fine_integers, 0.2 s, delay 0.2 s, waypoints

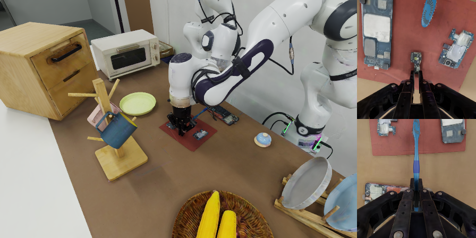R 333 56 60, 30 11 -95, 12 -99 -7, 9. L 529 96 21, 0 0 -100, -39 92 0, 10. Camera 898 574 638, -44 -60 -67, -80 59 0
33342,5609,6019,-30063,-1703,-4782,862,52926,9611,2088,6192,-30774,-60,1003

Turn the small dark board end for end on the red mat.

31870,5215,6294,-30278,-1848,-4596,2,50698,7570,3801,11767,-29087,-37,33
